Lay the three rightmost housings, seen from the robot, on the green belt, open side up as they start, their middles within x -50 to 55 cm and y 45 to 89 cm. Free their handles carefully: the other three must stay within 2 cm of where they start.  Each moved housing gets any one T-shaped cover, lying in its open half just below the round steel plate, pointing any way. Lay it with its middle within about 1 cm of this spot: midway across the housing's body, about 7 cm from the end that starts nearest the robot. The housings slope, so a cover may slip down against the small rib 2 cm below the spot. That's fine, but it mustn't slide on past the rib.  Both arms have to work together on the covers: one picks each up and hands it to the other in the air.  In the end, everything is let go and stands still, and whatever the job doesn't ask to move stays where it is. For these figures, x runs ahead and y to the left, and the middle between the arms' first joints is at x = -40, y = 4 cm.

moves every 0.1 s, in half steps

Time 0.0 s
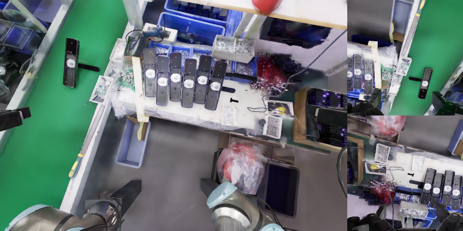C577 R593588274499589546400501496087 L410586270499587550400500498088

L526512506500502500460
L551522514498504501460
L599544527497506500460
L636558537497508500490
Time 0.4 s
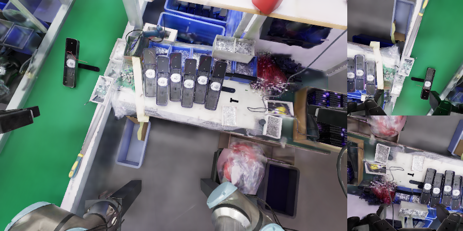C577 R593588274499589546400501496087 L416589271499587549400499500072

L665572543496510501460
L683582549494512500460
L695586550494512500468
L699588552494514500470
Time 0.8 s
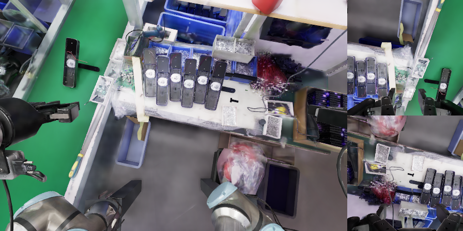C577 R593588274499589546400501496087 L434596276501588547400500504044

L703590551496514501473
L703590551496514501485
L703590551496514501500
L703590551496512501500
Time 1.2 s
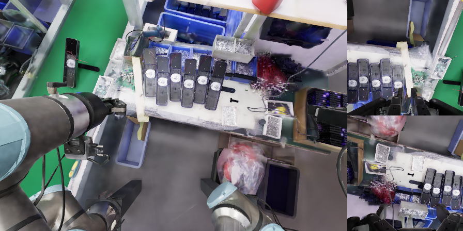C577 R593588274499589546400501496087 L461608284504589545401499510017

L701592552494512500500
L701592555494512500500
L701592558496510498500
L699596559497510500500
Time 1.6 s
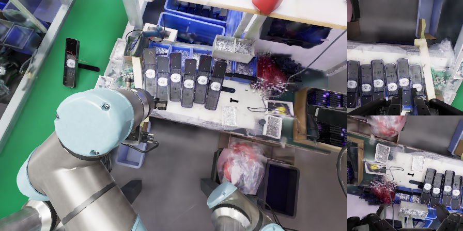C577 R593588274499589546400501496087 L485619290506590543401500515017

L696598562497508500500
L696600564497508500500
L693604567497506500500
L692606568497506500500
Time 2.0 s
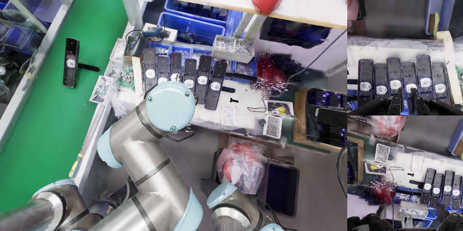C577 R593588274499589546400501496087 L509631298508591542402500518017

L689610571
L686612573
L684614575
L681616577
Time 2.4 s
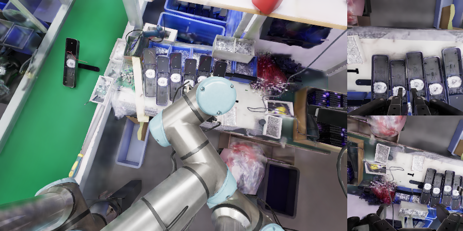C577 R593588274499589546400501496087 L528643306508591541402500520017

L679616579
L678616577
L658602568
L637590560
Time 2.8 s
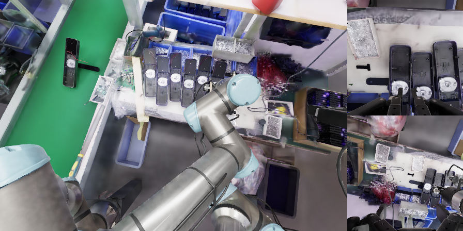C577 R593588274499589546400501496087 L552658316508591541402500520017

L596564542
L562542526
L534524516
L518512509
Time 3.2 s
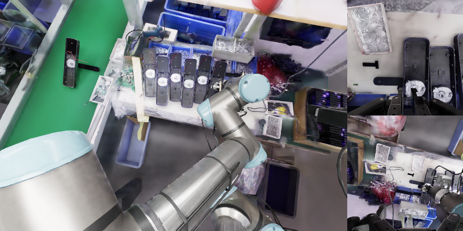C577 R593588274499589546400501496087 L560664320508591541402500520017

L508504504
hold
L496496498
L495494497
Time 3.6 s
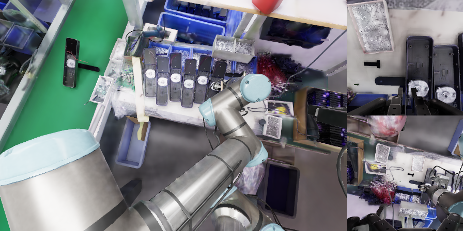C577 R593588274499589546400501496087 L562665321508591541402500520017

L495494497
L495496497
L496496498
L496498498
hold
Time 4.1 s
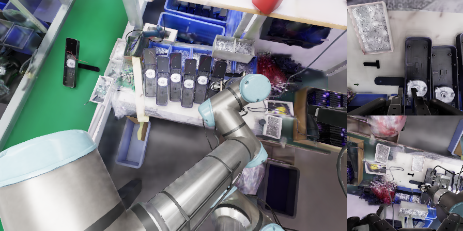C577 R593588274499589546400501496087 L561664320508591541402500520017

hold
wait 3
L507520515
L513538528
L515552537500498500500
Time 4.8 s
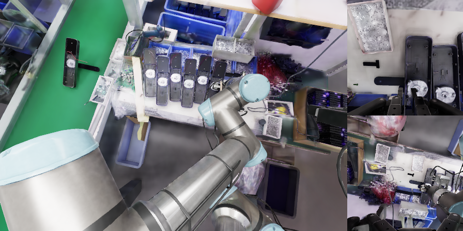C577 R593588274499589546400501496087 L562666321508591541402500520017

L514562538
L510550531
L507536520
L503520513
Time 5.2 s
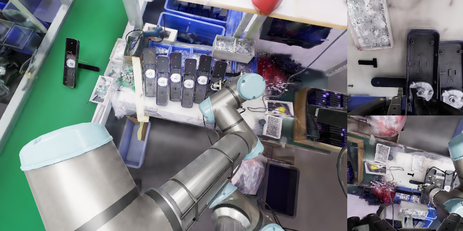C577 R593588274499589546400501496087 L563672325508591541402500519017

L501512507
L500506503
hold
hold
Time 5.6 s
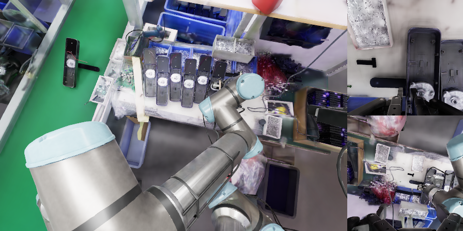C577 R593588274499589546400501496087 L563673326508591541402500519017

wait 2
L500500500
L501502502
L501504502
L500506503
L500508503
L501508504
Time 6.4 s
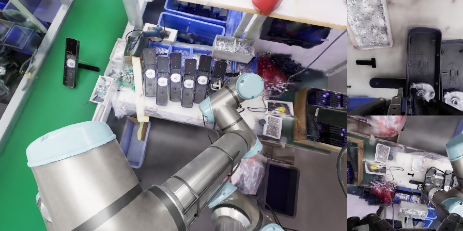C577 R593588274499589546400501496087 L563674326508591541402500519017

L501508504
L501508504
L501508504
L501508504
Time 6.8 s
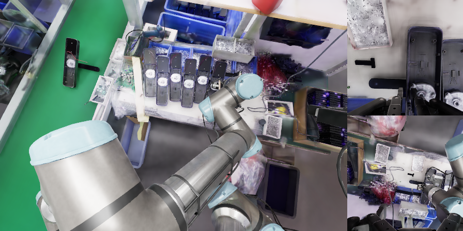C577 R593588274499589546400501496087 L564674327508591541402500519017

L501508504
L500500500
L500500500
L499498498
L497498497
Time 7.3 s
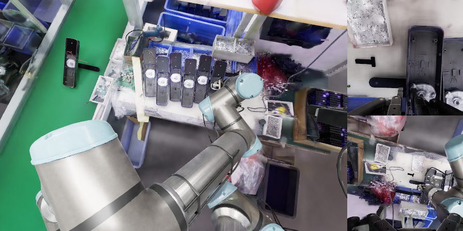C577 R593588274499589546400501496087 L564674327508591541402500519017

L497496497
L497494497
L499492496
L499492496
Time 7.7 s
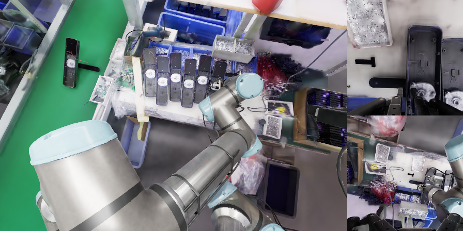C577 R593588274499589546400501496087 L564674327508591541402500519017

L499494496
L500496497
L500496497
L500496497
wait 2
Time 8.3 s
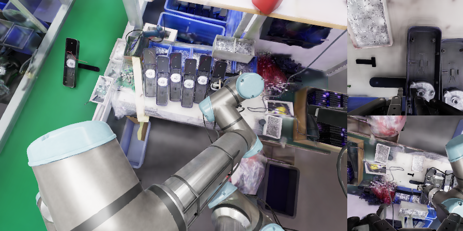C577 R593588274499589546400501496087 L564673327508591541402500519017

L499502498
L500504500
L498506501
L498506501
L498506501
L500506500
L500506500
L500504500
L501504502
L500504500
L500504500
hold
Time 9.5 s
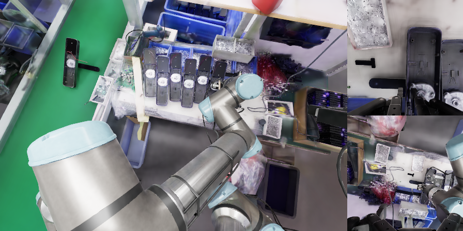C577 R593588274499589546400501496087 L563674326508591541402500519017

hold
L500500500500500500483
L500500500502500499483
L500500500502500499483
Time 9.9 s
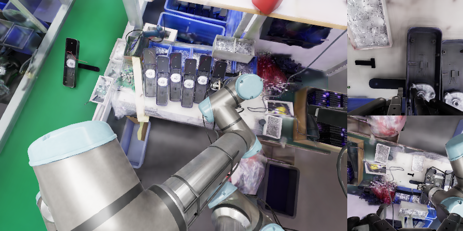C577 R593588274499589546400501496087 L563674326508591541402500519017

L498498501
L500498500500500500490
hold
L500488500
L500478500
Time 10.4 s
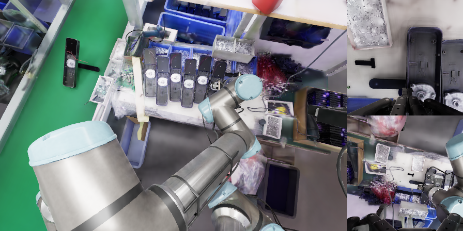C577 R593588274499589546400501496087 L563674326508591541402500519003

L501458502
L504438502
L507442502
L505454503
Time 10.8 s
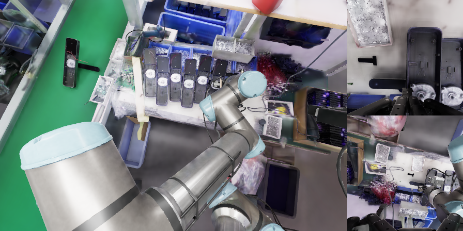C577 R593588274499589546400501496087 L563670326508591541402500519003

L504470502
L504480502
L504486502
L504490502
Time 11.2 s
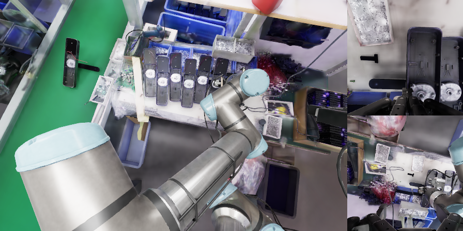C577 R593588274499589546400501496087 L563668326508591541402500519003

L504492502
L503494500
hold
hold
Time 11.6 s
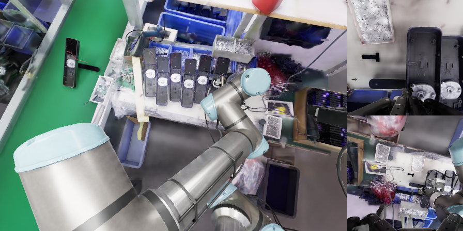C577 R593588274499589546400501496087 L564667326508591541402500519003

hold
hold
hold
R513510502501510504460 L499476496
R524522503499520508460 L499452493
